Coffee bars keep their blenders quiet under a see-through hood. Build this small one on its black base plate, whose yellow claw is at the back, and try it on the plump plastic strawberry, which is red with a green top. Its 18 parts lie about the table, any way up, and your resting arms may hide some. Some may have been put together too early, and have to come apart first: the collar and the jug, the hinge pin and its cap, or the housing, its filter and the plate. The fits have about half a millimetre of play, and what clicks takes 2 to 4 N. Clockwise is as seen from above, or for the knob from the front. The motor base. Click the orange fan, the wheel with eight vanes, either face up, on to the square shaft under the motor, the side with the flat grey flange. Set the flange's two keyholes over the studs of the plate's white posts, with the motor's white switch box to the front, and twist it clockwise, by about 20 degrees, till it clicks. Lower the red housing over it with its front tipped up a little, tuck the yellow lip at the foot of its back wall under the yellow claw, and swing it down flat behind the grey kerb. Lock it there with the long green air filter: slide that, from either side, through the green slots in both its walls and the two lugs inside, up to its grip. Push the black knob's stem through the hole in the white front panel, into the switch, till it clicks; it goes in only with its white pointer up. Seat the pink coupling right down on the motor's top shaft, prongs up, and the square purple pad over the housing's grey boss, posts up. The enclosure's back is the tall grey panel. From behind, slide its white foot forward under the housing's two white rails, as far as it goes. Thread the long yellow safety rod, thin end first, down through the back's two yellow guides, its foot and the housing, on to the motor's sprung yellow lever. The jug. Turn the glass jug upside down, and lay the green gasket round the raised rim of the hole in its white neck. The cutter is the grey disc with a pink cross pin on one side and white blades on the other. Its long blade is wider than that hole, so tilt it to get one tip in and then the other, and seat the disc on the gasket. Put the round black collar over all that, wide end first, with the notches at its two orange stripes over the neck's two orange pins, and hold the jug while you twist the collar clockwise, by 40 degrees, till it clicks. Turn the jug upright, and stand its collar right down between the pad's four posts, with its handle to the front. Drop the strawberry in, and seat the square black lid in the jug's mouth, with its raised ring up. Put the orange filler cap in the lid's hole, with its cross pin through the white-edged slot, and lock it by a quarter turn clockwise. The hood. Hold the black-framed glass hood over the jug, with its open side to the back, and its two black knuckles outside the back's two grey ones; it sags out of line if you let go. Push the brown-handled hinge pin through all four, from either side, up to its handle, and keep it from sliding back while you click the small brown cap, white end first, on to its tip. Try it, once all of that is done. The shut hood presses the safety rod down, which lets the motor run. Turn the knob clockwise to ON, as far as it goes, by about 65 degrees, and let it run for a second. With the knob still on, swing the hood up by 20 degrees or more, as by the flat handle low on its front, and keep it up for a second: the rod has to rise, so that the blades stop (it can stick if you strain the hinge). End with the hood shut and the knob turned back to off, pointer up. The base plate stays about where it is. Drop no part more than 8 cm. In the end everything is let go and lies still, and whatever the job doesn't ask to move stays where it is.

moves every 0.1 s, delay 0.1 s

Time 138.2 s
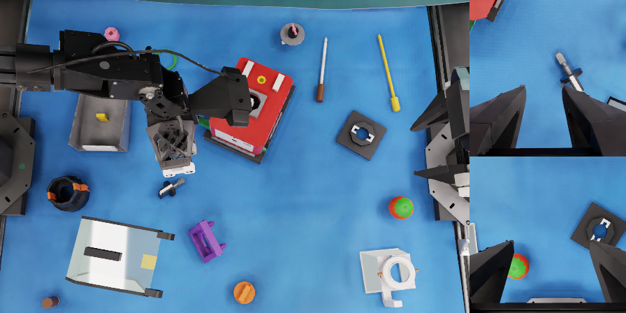C577 R568645284449586500502501600059 L481668291505599488520487403027

L485520480502481510500
L485521482502482510500
L489517489502489507500
L490515491502490507500
L490514492502489506500
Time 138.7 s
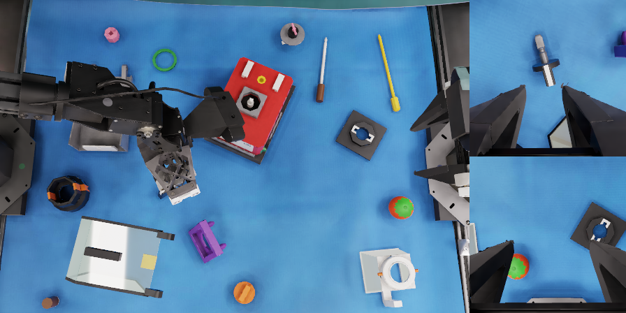C577 R568645284449586500502501600059 L477673283498599489546491411027

L489514491503489506500
L490513493502492506500
L491512495502494505500
L491511497502493505500
L490511496503493505500
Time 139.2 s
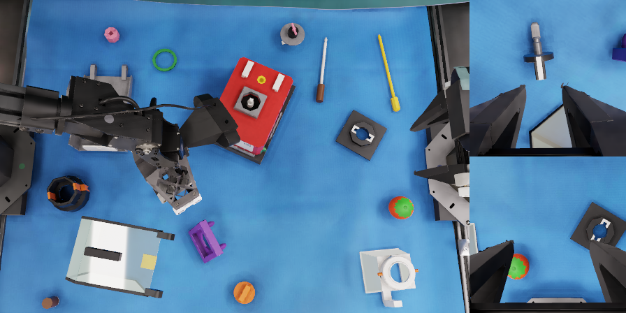C577 R568645284449586500502501600059 L475676279494599490558495419027

L491511496503494505500
L491512495502494505500
L492510499502496504500
L493509501502498503500
L495507502501499503500
